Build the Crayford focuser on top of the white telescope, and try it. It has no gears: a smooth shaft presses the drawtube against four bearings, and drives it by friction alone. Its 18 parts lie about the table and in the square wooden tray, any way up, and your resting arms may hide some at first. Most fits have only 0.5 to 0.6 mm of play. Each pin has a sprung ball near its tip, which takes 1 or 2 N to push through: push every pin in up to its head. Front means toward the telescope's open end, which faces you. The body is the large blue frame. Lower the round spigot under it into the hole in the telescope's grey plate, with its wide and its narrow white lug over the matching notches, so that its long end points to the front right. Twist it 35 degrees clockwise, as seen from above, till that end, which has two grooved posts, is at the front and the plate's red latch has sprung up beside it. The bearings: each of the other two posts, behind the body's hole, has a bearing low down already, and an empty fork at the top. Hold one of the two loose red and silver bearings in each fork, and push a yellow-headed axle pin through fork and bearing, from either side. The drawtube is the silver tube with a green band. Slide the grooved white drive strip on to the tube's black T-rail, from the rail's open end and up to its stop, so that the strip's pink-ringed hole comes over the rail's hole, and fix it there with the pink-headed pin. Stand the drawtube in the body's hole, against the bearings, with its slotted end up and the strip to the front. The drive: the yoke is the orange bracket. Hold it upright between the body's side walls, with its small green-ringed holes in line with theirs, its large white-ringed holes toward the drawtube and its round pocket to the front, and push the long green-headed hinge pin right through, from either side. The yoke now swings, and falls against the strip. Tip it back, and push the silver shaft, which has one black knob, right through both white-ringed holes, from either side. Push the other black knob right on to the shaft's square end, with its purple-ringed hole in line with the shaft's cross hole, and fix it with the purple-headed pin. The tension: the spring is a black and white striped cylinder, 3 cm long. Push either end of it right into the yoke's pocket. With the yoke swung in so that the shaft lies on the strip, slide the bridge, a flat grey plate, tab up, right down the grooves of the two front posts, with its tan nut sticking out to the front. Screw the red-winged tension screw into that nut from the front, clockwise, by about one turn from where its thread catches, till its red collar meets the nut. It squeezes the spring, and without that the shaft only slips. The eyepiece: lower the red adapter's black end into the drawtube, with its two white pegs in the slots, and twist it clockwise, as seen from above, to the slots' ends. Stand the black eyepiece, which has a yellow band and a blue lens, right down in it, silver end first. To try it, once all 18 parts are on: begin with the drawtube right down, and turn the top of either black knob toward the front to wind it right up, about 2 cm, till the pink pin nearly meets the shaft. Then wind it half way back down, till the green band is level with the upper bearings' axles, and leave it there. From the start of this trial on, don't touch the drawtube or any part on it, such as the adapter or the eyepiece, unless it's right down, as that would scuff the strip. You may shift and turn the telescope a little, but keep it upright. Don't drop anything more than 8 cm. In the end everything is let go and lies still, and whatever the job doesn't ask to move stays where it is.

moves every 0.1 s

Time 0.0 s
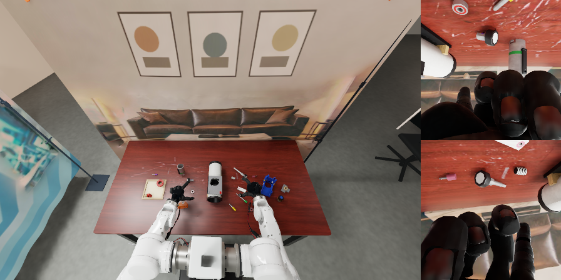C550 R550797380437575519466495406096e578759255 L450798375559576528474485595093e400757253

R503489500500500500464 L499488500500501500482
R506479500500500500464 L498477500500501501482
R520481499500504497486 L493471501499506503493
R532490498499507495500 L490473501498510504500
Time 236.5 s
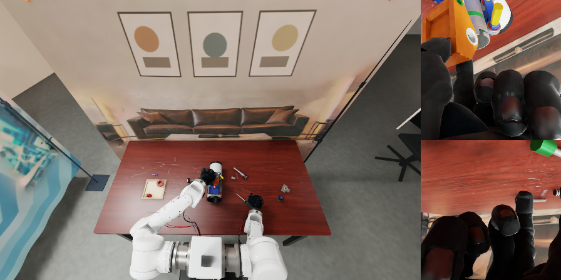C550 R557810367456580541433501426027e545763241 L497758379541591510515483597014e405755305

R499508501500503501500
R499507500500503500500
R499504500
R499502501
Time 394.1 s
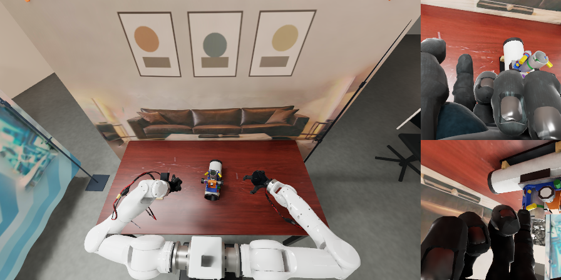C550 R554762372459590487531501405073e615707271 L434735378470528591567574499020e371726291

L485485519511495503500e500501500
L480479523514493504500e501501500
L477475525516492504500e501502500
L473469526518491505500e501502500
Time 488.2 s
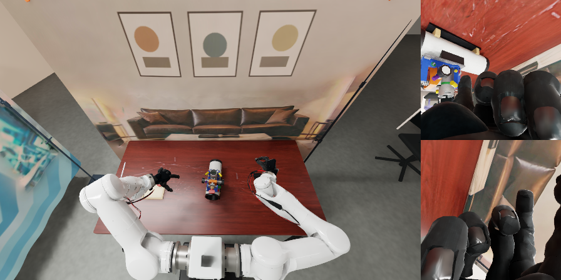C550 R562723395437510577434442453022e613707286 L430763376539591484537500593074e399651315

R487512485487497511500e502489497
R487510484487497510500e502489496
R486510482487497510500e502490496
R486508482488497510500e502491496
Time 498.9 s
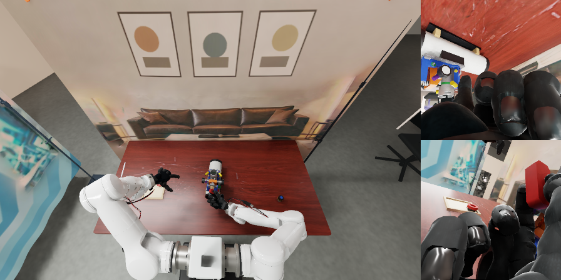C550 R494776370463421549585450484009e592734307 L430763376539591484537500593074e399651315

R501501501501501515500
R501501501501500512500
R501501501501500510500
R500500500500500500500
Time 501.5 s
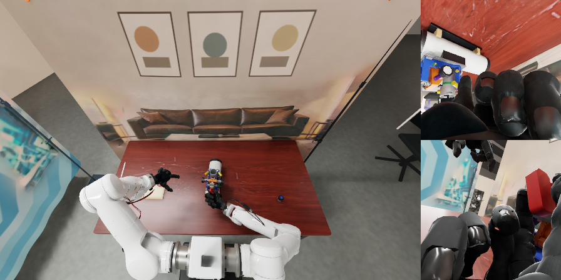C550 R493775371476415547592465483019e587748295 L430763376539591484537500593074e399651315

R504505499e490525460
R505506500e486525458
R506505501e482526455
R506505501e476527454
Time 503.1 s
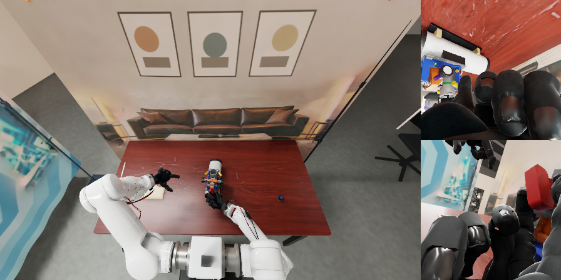C550 R494776370475416548591463483019e573763272 L430763376539591484537500593074e399651315

hold
hold
R503505497
R505511494
R507519489
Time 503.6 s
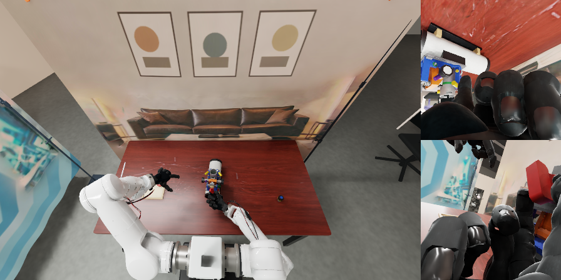C550 R495778369475416548591464483019e574763271 L430763376539591484537500593074e399651315

R508524485
R510518483504499495500
R511508482509498492500
R512496484513497490500
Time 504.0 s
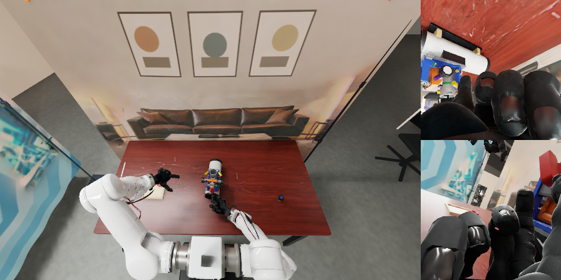C550 R499784362468414540589458481019e577761269 L430763376539591484537500593074e399651315

R510490485514497488500
R510486488515497488500
R510485490515497488500
R511484492515497488500
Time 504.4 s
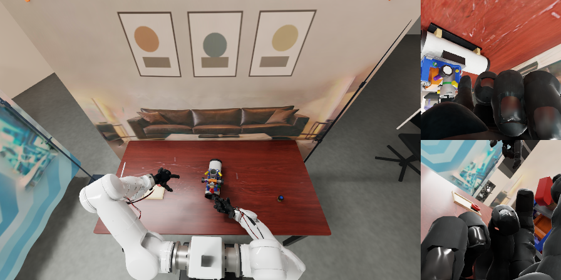C550 R503779358451415521581447474019e585756268 L430763376539591484537500593074e399651315

R511484492515497488500
R511484492515497488500
R512484493515497488500
R513484494515497488500
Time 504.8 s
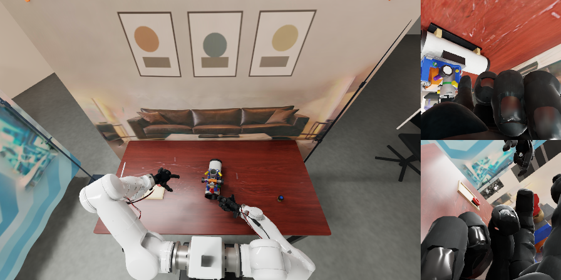C550 R508773355436423502572439466019e593750268 L430763376539591484537500593074e399651315

R513485495515497487500
R513485495515497487500
R514485495515496488500
R515486496515496488500
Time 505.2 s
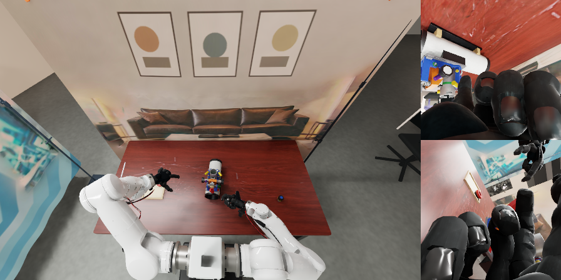C550 R513768352423438484562435456019e600742268 L430763376539591484537500593074e399651315

R515487497515497488500
R516488499515497488500
R517490498515497488500
R517491499515497488500
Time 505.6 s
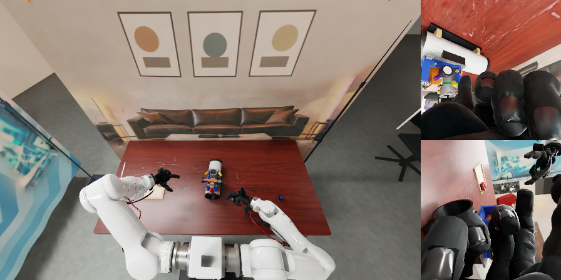C550 R520764352415458470552435444019e606733269 L430763376539591484537500593074e399651315

R517491500515497487500
R517492501515497487500
R517493501515496488500
R517494502515496488500
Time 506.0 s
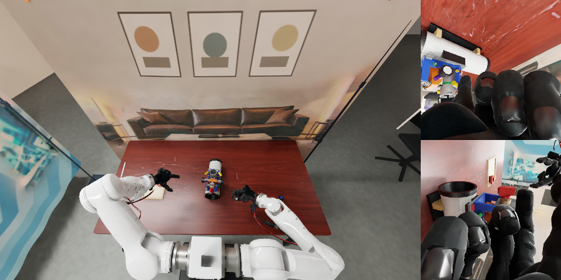C550 R527762352411481459543439433019e611724269 L430763376539591484537500593074e399651315

R518495503515497488500
R518495504515497488500
R517496504514497487500
R516496506514497487500
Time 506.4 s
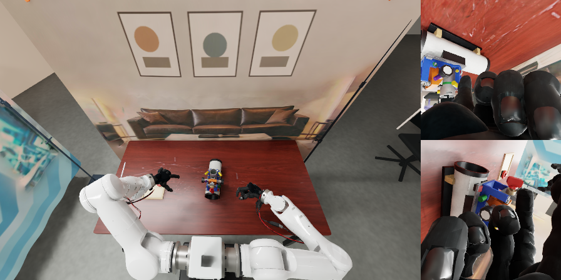C550 R534761354411507455535446423019e613716269 L430763376539591484537500593074e399651315

R516497506515496488500
R516498507515496488500
R516498509515497488500
R516498510515497488500
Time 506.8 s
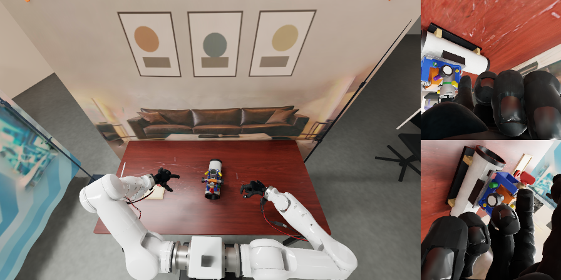C550 R540760356417532454531458415019e615711270 L430763376539591484537500593074e399651315

R515498510515497488500
R514499511515498488500
R513499511515497488500
R512500510514496488500
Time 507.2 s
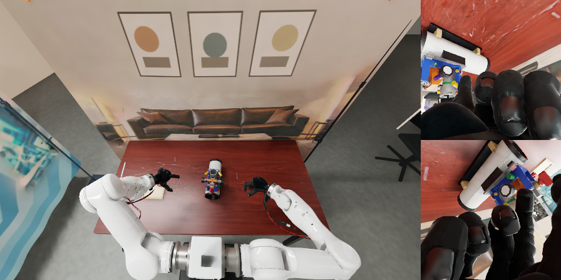C550 R546761361427556460528471408019e615707270 L430763376539591484537500593074e399651315

R511500512514497488500
R511500514515497488500
R510500513515497488500
R509499513514498489500
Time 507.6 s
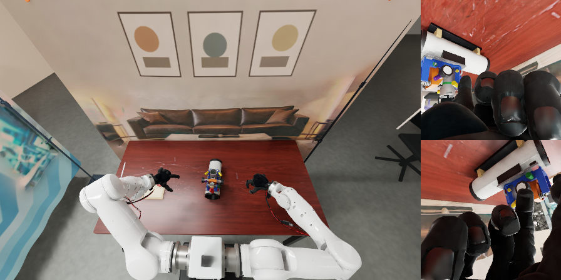C550 R551761366440575471528485405019e616706270 L430763376539591484537500593074e399651315

R507500511512498490500
R504499508509498493500
R503499507508498494500
R502499507507498494500
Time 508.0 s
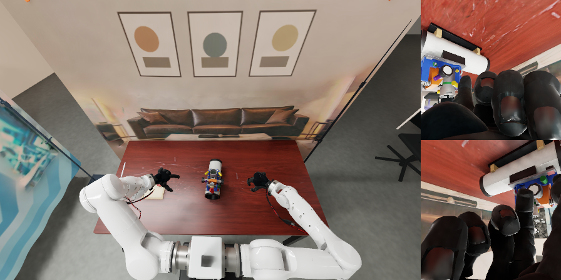C550 R554762369450584480529494404019e616706270 L430763376539591484537500593074e399651315

R501499507507498495500
R501499505506499496500
R501499505506499496500
R502501505506498495500
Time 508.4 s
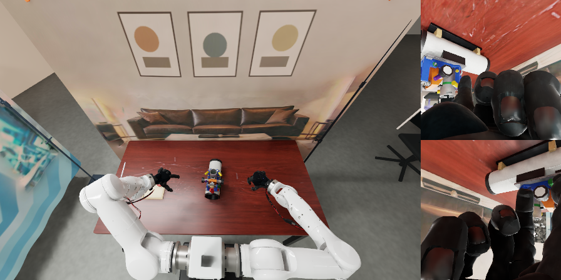C550 R555762371457589486531500405019e615707270 L430763376539591484537500593074e399651315

R500500504504499497500
R500499502
hold
hold
hold
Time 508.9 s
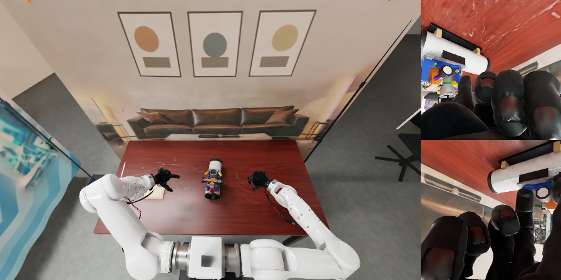C550 R555762372459590488531502405019e615708270 L430763376539591484537500593074e399651315

R499500499500500500540 L503501500498497500460
R499500499500500500540 L505501499496494500460
R499500499500500500534 L510501497492492501474
R500500500500500500518 L513501497490490501500
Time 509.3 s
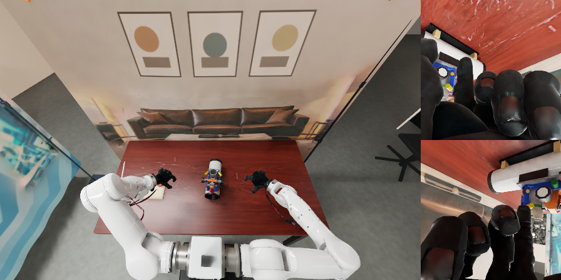C550 R555762372459590489531502405068e615708270 L431764375541589481527508596029e402649315

R500500500500500500509 L516500496488489501500
L517501495487489501500
L518500495486489501500
L517501496486489501500
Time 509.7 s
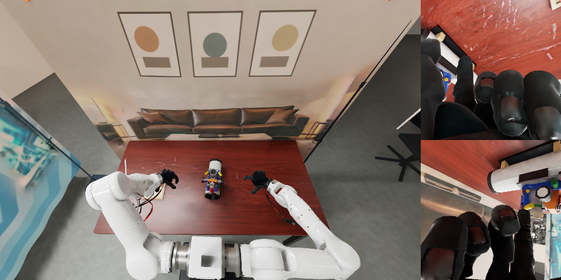C550 R555762372459590489531502405073e615708270 L437765374544585472508528596027e408646315

L516501497485490500500e510496501
L515501496485490499500e507498502
L515500499485490498500
L514501498485491499500
